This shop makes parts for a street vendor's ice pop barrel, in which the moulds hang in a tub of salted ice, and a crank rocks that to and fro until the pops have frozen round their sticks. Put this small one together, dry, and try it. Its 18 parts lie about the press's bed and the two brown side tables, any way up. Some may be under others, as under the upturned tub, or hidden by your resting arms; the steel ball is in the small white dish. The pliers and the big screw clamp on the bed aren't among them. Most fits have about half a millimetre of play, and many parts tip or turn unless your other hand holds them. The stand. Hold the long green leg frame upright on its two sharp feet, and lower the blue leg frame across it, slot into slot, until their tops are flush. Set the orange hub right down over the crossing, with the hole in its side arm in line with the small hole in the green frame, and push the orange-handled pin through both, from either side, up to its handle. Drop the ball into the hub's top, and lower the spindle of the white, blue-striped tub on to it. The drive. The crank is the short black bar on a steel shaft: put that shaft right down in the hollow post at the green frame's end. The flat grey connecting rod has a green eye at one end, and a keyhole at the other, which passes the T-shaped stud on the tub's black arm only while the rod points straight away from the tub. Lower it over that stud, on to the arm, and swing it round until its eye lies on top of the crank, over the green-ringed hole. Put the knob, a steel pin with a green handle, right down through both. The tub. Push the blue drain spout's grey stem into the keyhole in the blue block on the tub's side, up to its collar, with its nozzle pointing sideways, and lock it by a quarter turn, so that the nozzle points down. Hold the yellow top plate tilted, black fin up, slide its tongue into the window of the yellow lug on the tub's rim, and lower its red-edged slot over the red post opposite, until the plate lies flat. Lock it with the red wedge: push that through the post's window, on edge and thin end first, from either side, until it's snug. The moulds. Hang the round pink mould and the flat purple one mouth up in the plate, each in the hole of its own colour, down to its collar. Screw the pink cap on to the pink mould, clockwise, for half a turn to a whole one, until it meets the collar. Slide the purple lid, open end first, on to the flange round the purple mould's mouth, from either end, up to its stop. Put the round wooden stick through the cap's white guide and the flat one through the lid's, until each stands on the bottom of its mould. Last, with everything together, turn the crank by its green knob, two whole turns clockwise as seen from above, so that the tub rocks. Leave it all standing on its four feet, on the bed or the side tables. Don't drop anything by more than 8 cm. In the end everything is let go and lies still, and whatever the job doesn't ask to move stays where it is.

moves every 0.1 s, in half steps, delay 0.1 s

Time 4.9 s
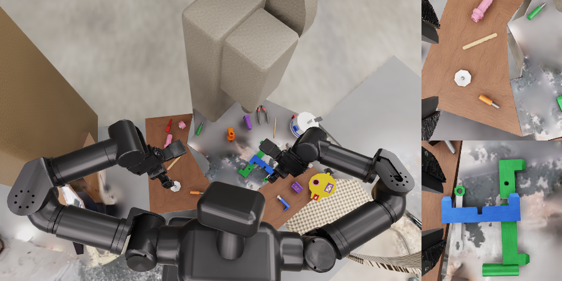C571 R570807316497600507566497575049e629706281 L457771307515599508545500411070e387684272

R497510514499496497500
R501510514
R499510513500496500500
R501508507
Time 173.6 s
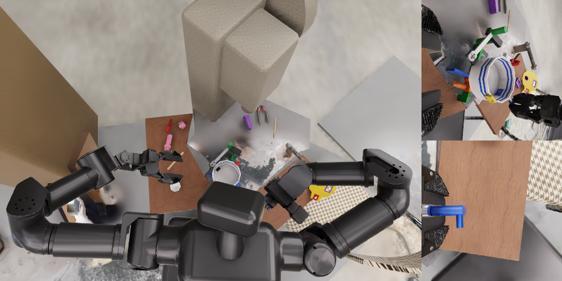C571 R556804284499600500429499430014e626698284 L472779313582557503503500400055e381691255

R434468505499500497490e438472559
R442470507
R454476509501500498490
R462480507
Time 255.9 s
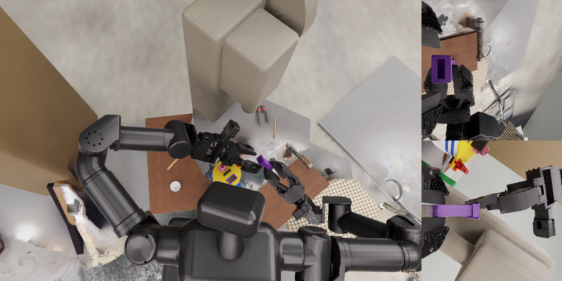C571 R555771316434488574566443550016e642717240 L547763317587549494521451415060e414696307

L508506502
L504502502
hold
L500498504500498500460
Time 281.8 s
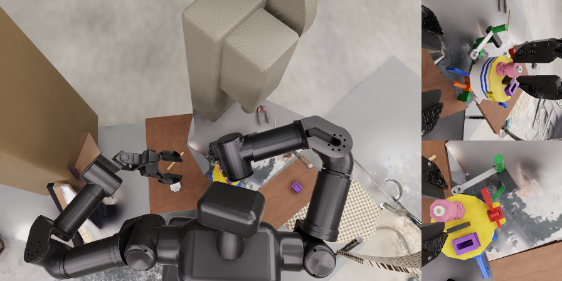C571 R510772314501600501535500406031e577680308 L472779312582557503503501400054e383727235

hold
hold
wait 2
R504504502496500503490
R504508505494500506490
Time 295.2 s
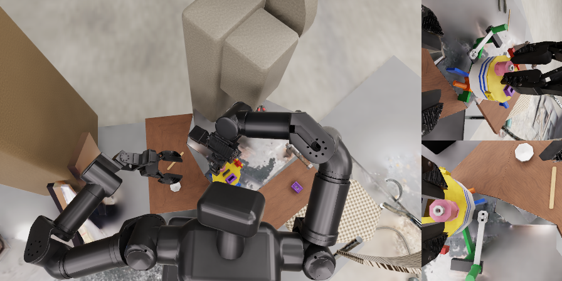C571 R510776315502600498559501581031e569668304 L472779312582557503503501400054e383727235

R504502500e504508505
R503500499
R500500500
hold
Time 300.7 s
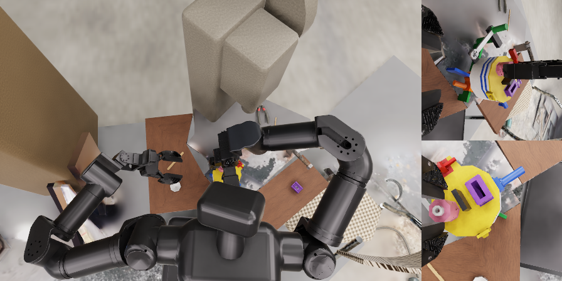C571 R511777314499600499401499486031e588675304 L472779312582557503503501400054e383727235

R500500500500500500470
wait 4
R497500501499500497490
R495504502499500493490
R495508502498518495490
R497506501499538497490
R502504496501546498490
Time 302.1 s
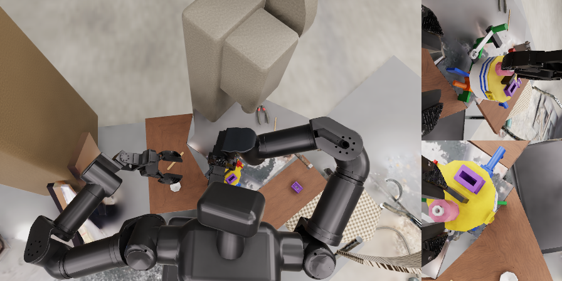C571 R510777314502600498404503529031e586675305 L472779312582557503503501400054e383727235

R498504499500542500490
R497506496501540498490
R496506498501538498490
R497504496501536498490
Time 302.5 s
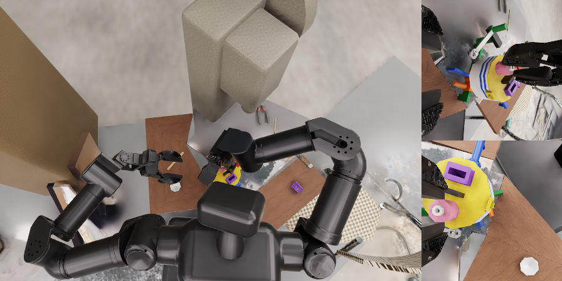C571 R510777315502600498418502557031e584676306 L472779312582557503503501400054e383727235

R500502496500534500490
R498502495500530500490e492528511
R498500495500528500490e491530513
R496500495500528500490
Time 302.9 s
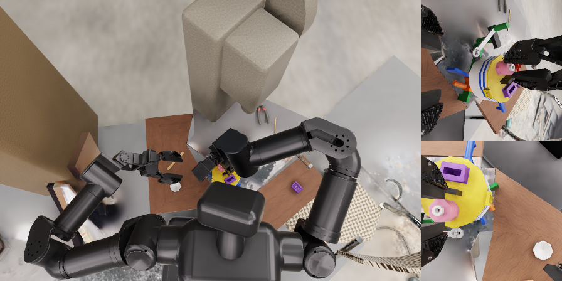C571 R511777315502600499434502575031e582680307 L472779312582557503503501400054e383727235

R496500495500526500490
R495500497498526499490
R496502498498526499490
R496502498500526500490
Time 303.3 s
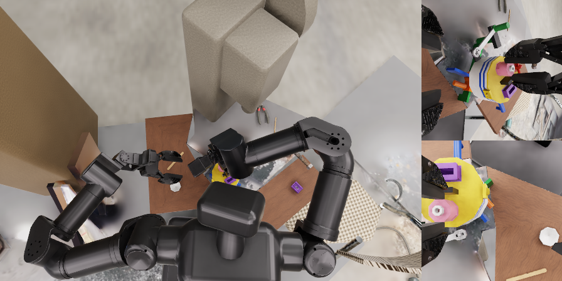C571 R510777315502600499450502587031e579685309 L472779312582557503503501400054e383727235

R496502498500526500490
R495502497499526502490
R495502497499528502490e481518506
R495502497497528501490e478494502
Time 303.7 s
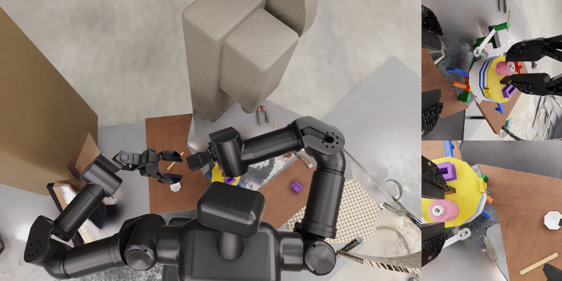C571 R511777315502600499468501595031e577691311 L472779312582557503503501400054e383727235

R500500500500500500490
R500500500500500500490
R504500497
hold
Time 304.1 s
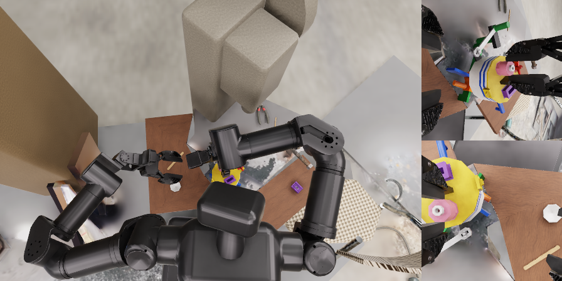C571 R510777315501600499474501597031e575689311 L472779312582557503503501400054e383727235

hold
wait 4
R500500500500500500516
R500500500500500500516
R500500500500500500514
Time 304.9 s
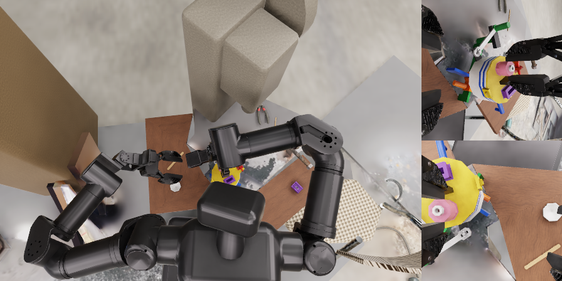C571 R510777315501600499475502597036e575690311 L472779312582557503503501400054e383727235

R500500500500500500507
hold
hold
hold
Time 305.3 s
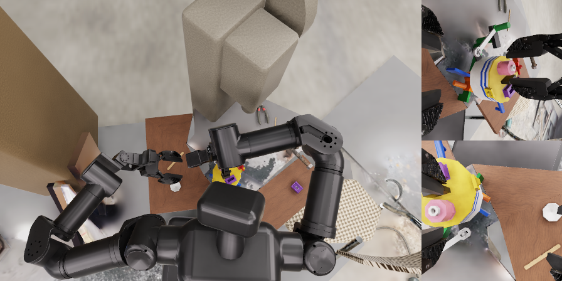C571 R510777315501600499475502597045e575689311 L472779312582557503503501400054e383727235

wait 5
R499466502
R499432502
R496438503510476508500e525406471
R496464498517454511500e548410462
R525490488521442507500
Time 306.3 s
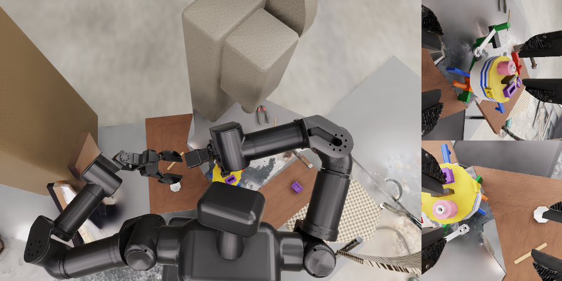C571 R508767314497600502465497593046e579679307 L472779312582557503503501400054e383727235

R536504481523438508500
R558512473522436505500
R573516467523436504500
R591522463524438502505
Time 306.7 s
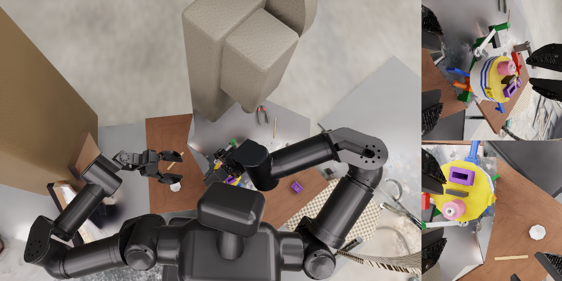C571 R514767313485598517429478566046e597671298 L472779312582557503503501400054e383727235

R604528461526440498505
R616538459527444497505
R624546456525446496500
R629554457524450493500e610528321
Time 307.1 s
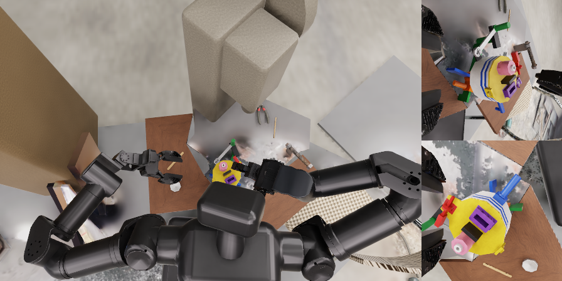C571 R532771309474592530409467524050e621669277 L472779312582557503503501400054e383727235

R634558459528450495500e577508314
R639566458531448494500e538480327
R652574456534446491500e510460348
R666588452535446490500e500466375
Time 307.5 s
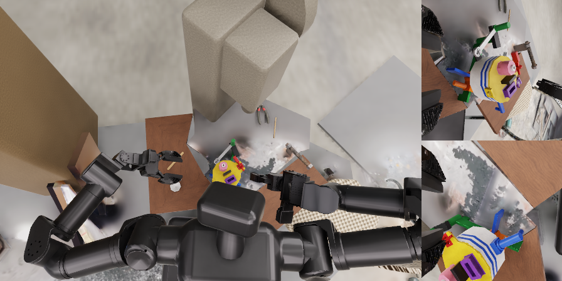C571 R549777306468587538406468493051e632669254 L472779312582557503503501400054e383727235

R675598443535446487500e502482401
R676606437533450486500e511510426
R670610436531452485500e521536450
R658616436528456486500e532562467
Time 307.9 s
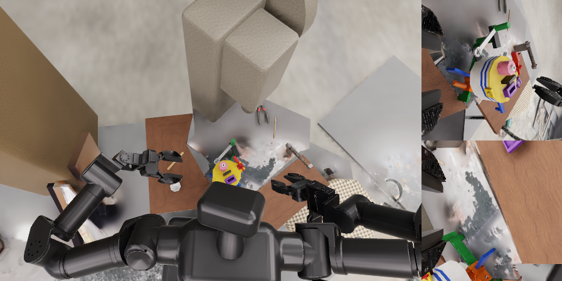C571 R571789304460579547411479460051e634669241 L472779312582557503503501400054e383727235

R644614442527462488500e538584480
R627608456525472488500
R610596474522478489500
R566556488513488493500
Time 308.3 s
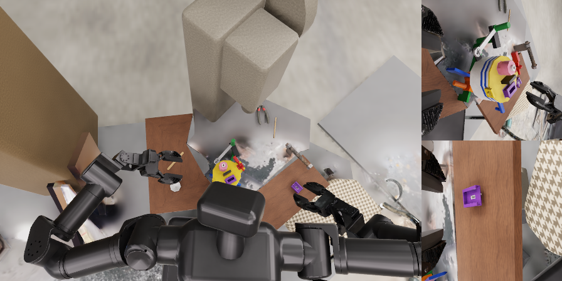C571 R596808296453572551424497435051e640683237 L472779312582557503503501400054e383727235

R528522495
hold
R496500500
hold
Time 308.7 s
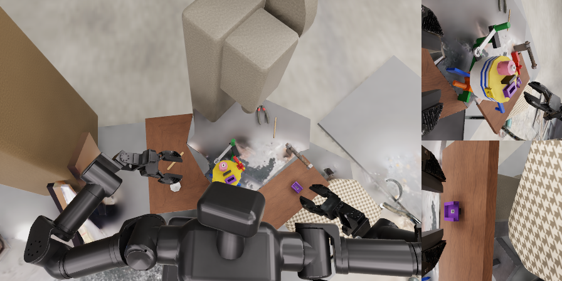C571 R602813295453571552426501433051e642689236 L472779312582557503503501400054e383727235

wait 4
R490512510
R480522519498500499500
R479520525
R488508521
R491508516
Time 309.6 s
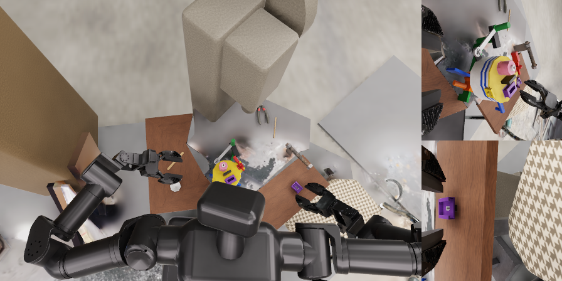C571 R598817297453572551426500432051e642693237 L472779312582557503503501400054e383727235

R494512515
R494510515
R497510514
R500506512
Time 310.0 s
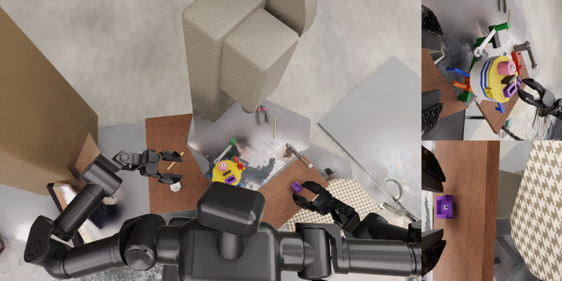C571 R596819299453572551426500432051e643696237 L472779312582557503503501400054e383727235

R500506509
R500508512
R498510512
R501506510
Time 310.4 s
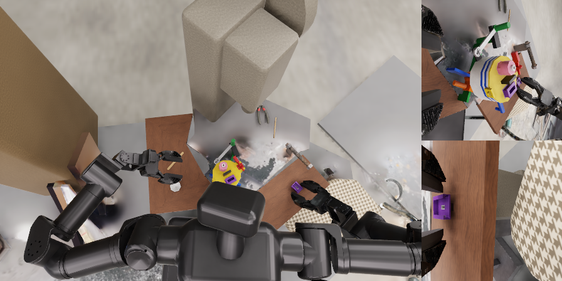C571 R595821301453572551426500432051e643698237 L472779312582557503503501400054e383727235

R504502505
R505500503499500497460
R504500505499500497460
R503498504500500500460
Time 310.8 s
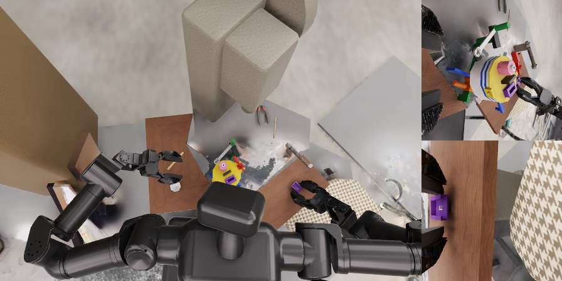C571 R595822301453572551426500432038e643699237 L472779312582557503503501400054e383727235

R503498504500500500469
R504500502500500500469
R502500501500500500469
hold
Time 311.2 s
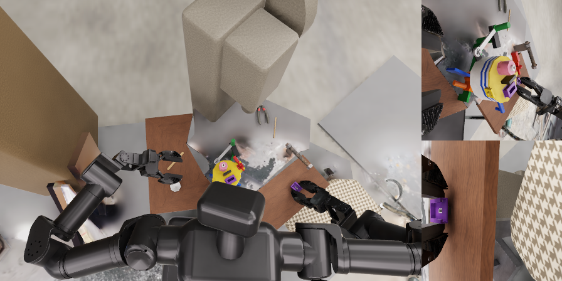C571 R595821301453572551426500432033e643698237 L472779312582557503503501400054e383727235

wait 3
R495468502496502503490 L512486502523512504500
R486436504493502505490 L526472503546526507500
R445422513473508517490 L534462500557532508500
R406424517454516530490 L533464502559532509500
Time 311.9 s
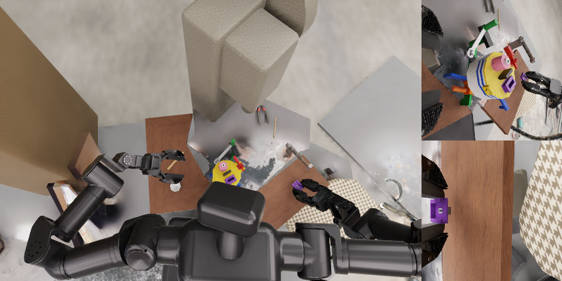C571 R594814302452574548424493435033e642692237 L475776313580559506491522403054e383727234

R383418522450518537490 L533464502559532509494
R387420523449518534490 L533464502556532510494
R389422523449516534490 L533462502556532510493
R390420526451516535490 L533462502559532509495
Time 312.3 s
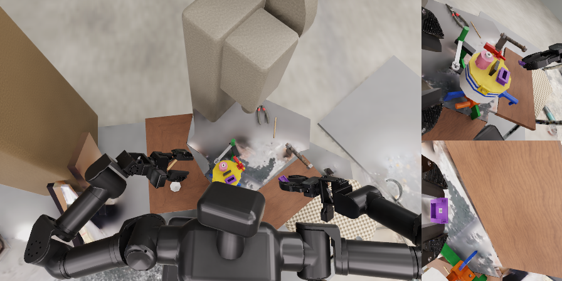C571 R573799305439575527422452459033e641689239 L482769313578561513468557424050e383727235

R400424529452516533490e511614526 L531464501557532508495
R402424533449518534490 L532464499557532508500
R403426531449520534490 L533464502558532511495
R405424532451520535490 L534464500558534511500
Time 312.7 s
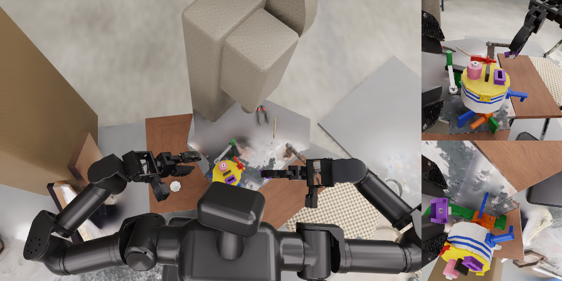C571 R551784309424565509435424495033e642712244 L488762314578560520450578462045e382726239

R406428530449520534490e465602538 L534462500559534509500
R402436524445520534490e467578532 L532464499557532508500
R400436520445520534490 L532464499556532510500
R399436518445520534490 L532464499558534511500
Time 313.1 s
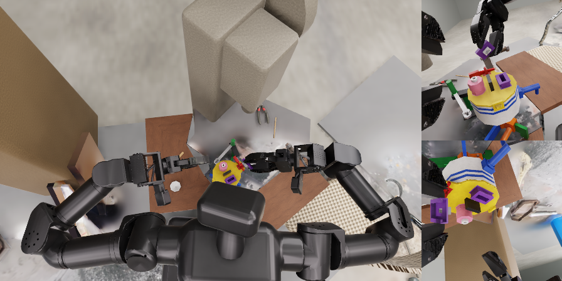C571 R531768315410544501459416535033e635734251 L495754314579555526441580509042e381723244

R396434511447518535490 L532464499558534511500
R396434511445518534490 L532464499558532511500
R437462502469510519490 L519478499533518507500
R479490493493500505490 L507494499510506503500
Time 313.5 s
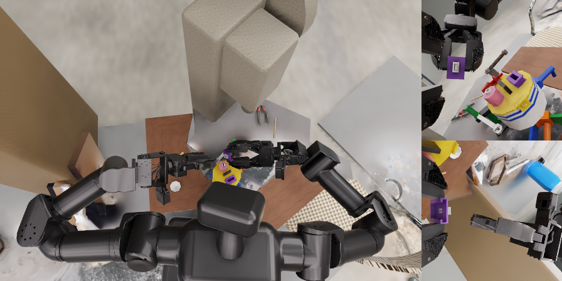C571 R512754320403522502485429569033e630742255 L501747315582550529442565550042e380717250

R497502496
R497502496
R497500496
R497502496
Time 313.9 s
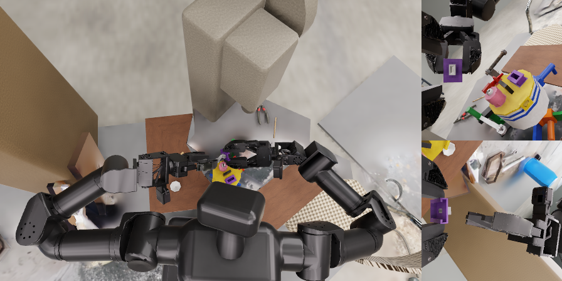C571 R510754319402522501486430570033e629743256 L501747315582550529443563552042e380715252

R497502496
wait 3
L516508504
L526516510
L528522504
L516518500
L513516498
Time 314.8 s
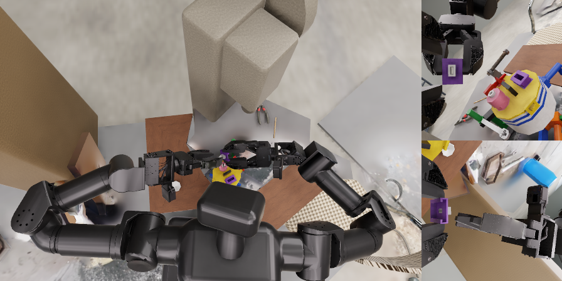C571 R510754319402522501485430570033e629743256 L506749317582549530443563553042e380706257

L514512503
L513512501
L512512500
L508508498
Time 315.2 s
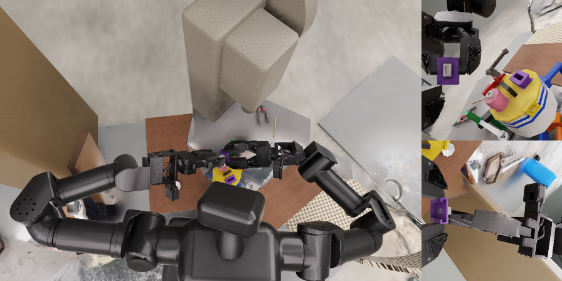C571 R510754319402522501485430570033e629743256 L508751318582550530443563553042e381699262

L508508498
L509508500
L511508501
L509506500
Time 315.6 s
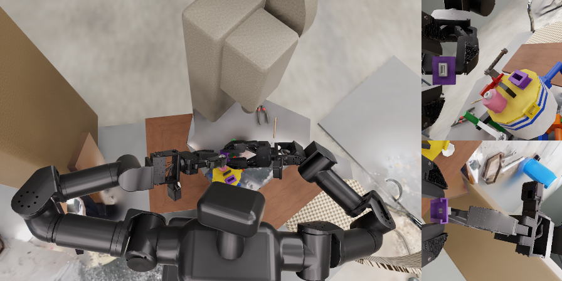C571 R510754319402522501485430570033e629743256 L510752318582550529443563552042e383696265

L505502498
hold
L501498498501500498460
L501500498501500498460
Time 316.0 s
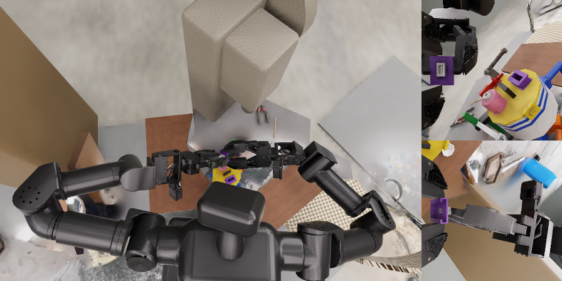C571 R510754319402522501485430570033e629743256 L511753318582550529443563553038e383694267

L501500498498500499468
L501500498498500499483
L500500500500500500483
L500500500500500500483
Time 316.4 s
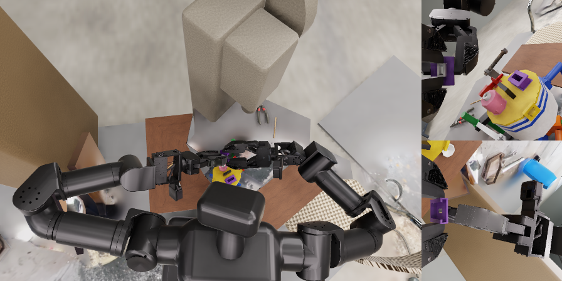C571 R510754319402522501485430570033e629743256 L511753318582550529443563552018e383694267

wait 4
R500498500500500500517
R500498500500500500517
R500498500500500500515
R501502503500502500508
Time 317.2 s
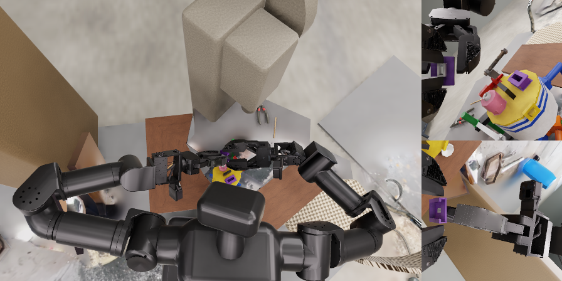C571 R510754319402521501485430570044e629743256 L511753318582550529443563552018e383694267

hold
hold
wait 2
R518498501
R530494498
